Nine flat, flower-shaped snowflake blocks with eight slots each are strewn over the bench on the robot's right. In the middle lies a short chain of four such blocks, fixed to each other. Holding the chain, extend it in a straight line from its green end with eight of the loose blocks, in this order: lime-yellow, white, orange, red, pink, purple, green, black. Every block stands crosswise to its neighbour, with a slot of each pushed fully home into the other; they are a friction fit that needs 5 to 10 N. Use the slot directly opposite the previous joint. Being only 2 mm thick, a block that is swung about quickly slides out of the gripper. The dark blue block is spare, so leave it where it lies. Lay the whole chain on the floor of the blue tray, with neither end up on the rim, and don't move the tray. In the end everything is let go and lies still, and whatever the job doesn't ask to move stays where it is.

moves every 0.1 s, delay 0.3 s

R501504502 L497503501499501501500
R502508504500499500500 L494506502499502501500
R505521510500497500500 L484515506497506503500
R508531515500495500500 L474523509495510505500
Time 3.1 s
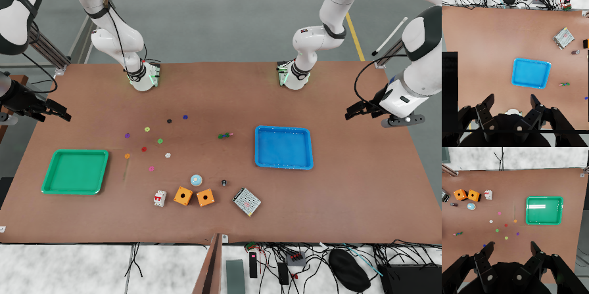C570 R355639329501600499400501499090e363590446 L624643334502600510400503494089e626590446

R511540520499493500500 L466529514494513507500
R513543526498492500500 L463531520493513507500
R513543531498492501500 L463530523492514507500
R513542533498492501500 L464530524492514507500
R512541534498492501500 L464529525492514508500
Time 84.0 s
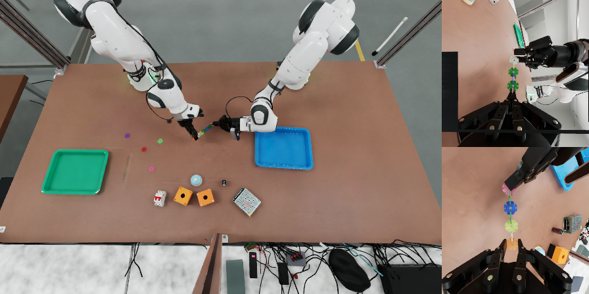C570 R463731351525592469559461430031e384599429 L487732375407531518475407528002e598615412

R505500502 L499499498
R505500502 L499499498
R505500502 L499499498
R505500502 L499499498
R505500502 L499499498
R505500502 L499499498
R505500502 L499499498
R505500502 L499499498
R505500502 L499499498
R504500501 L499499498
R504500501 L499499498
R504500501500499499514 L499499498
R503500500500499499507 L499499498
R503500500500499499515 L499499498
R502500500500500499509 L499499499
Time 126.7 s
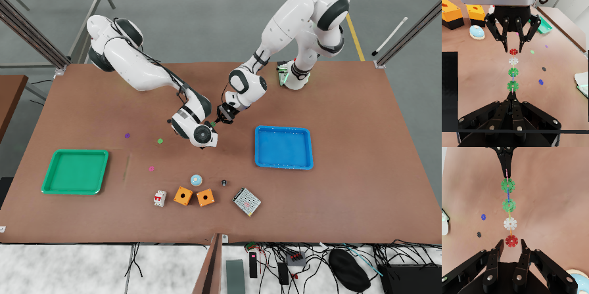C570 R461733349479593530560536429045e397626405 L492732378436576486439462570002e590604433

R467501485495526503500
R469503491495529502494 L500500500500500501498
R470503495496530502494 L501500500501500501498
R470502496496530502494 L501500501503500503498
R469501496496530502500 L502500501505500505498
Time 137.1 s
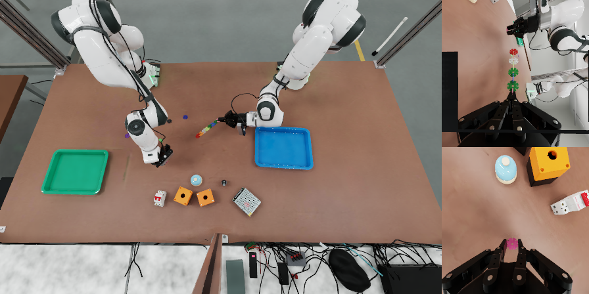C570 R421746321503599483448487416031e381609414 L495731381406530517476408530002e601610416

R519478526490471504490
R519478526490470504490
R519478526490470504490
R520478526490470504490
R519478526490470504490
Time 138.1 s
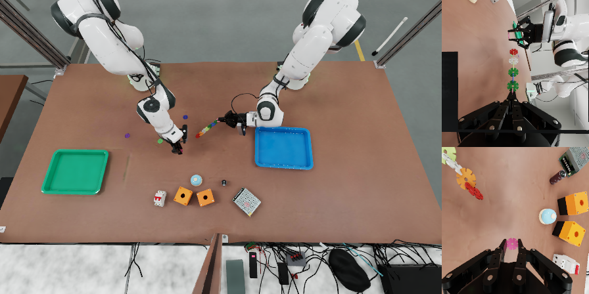C570 R443739334515595473515470406031e382604421 L495731381406530517476408530002e601610416

R515480523491472504490
R507482519492478503490
R503484517493483502490
R500486516494487502490
R500486515494489502490
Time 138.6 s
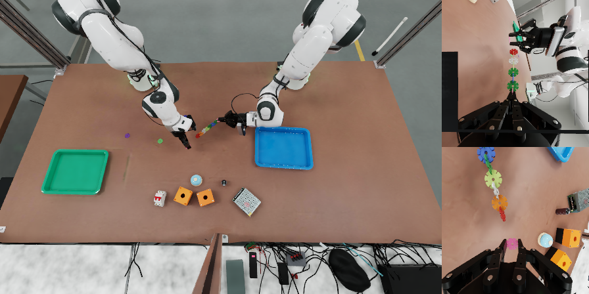C570 R454736341522593472546465419031e382603423 L495731381406530517476408530002e601610416

R499486515494491502490
R498487514494492502490
R497487514495494502490
R497488514496495502490
R498488515496496502490
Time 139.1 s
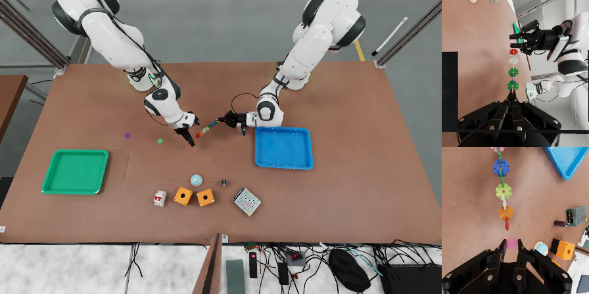C570 R459734344526593472555462426031e382602423 L495731381406530517476408530002e601610416

R497488514496496502490
R495488513496497502490
R493488511496498502490
R491488509496498502490
R490489509496498502490
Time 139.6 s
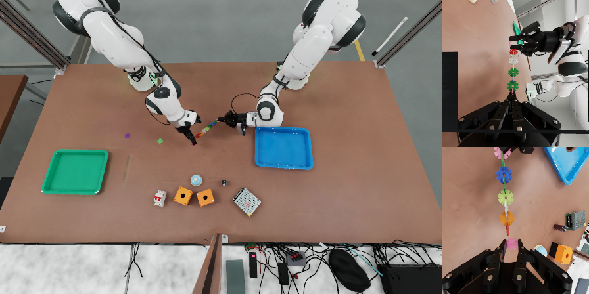C570 R461734346527592472558462428031e383602423 L495732381406530517476408530002e601610416

R490489508496498502490
R490489508496498502490
R490489507496499502490
R492490505497500501490
R496492503
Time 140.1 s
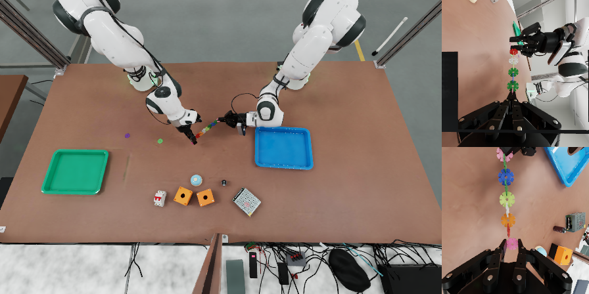C570 R461734347526592472560462429031e383602424 L495732381406530517476408530002e601610416

R499496501
hold
R502502498
R503503498
R503503498
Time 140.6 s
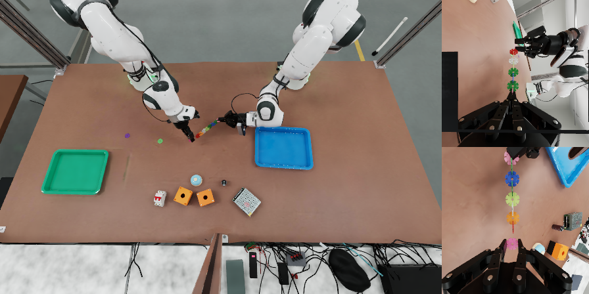C570 R459730349525592469560460431031e382599428 L495732381406530517476408530002e601610416

R503503498
R503503498
R503503498
R503503498
R503503498
R503502498
R503501497
R502500497
R502499497
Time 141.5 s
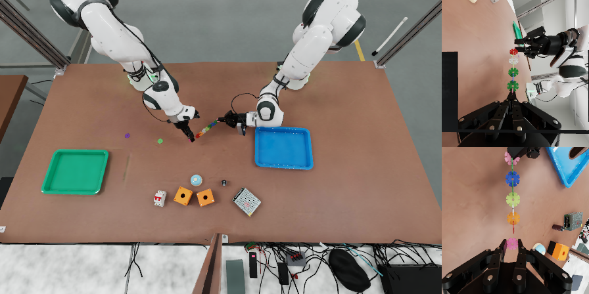C570 R459731349525592470560460431031e382599428 L495732381406530517476408530002e601610416

hold
hold
hold
hold
hold
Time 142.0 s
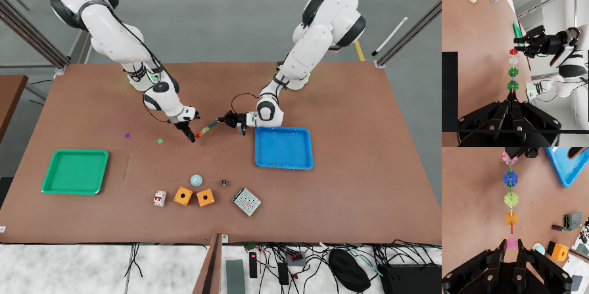C570 R459731348526592469560460431031e382600427 L495732381406530517476408530002e601610416

R500500502e500500501
R503500504e501500501
R504500505e502500502
R504500505e502500502
R502500503
hold
R498500500
R498500499
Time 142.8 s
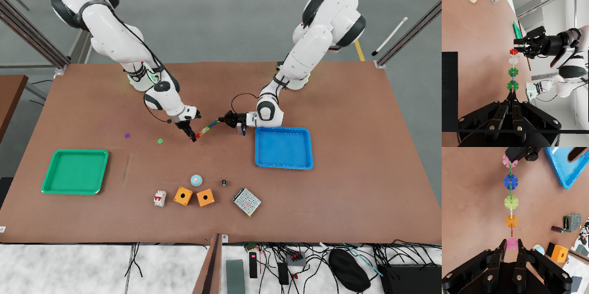C570 R461731349526592470560460431031e382600428 L495732381406530517476408530002e601610416

hold
hold
hold
hold
hold
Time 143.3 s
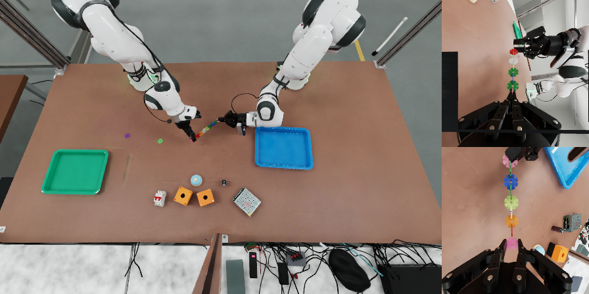C570 R461731349526592470560460431031e383600428 L495732381406530517476408530002e601610416

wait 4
R501500501
R502499502
R503499503
R503499503
R503499503
R502499503
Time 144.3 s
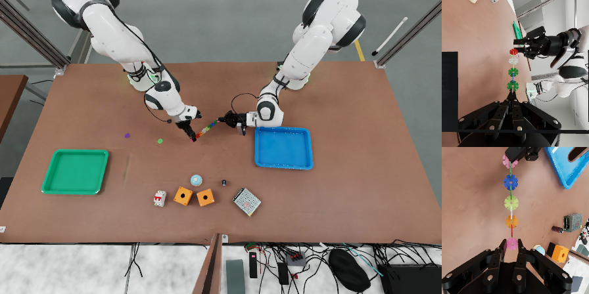C570 R461731349525592470560460431031e383600428 L495732381406530517476408530002e601610416

R502499503
R502499502
R502499502
hold
hold
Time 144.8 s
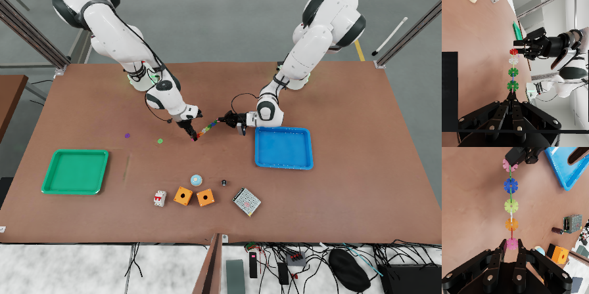C570 R462731350526592470560460431031e383600428 L495732381406530517476408530002e601610416

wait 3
R500499501
R502500502
R503500503
R503500504
R504500504
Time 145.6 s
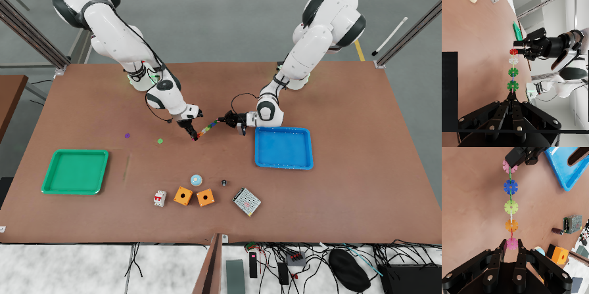C570 R463731351525592470560460431031e383600428 L495732381406530517475408530002e601610416

R505500505
R506500505
R506500506
R506500506
R506500506 L499499499
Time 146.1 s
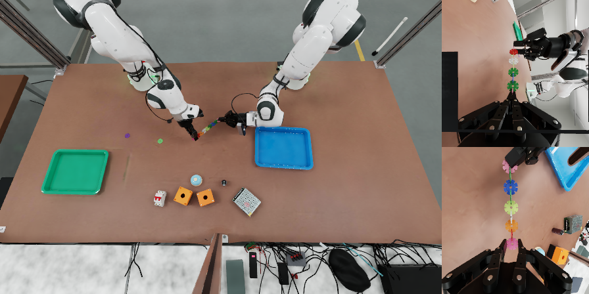C570 R463732351525592469560461431031e384600428 L496732382406531517475408529002e601610416

R506499506 L499499499
R506499505 L499499499
R506499506
R506499505
R504499504
R504499503
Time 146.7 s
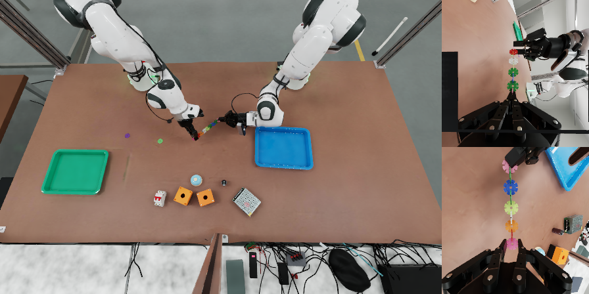C570 R463732352525592469560461431031e384600428 L496732382406531517475408530002e601610416

R504499503
R504499503
R504499503 L499500498
R504499503 L499500498
R504499503 L499500498
R504499503 L499499498
R504499503 L499499498
R504499503 L499499498
R503499503 L499499498
R503499502 L499499498
R502499502500500499514 L499499498
R502499502500500499507 L499499498
R502499502500500499515 L499499498
R501500501500500499509
R494500495500501500507 L501502502
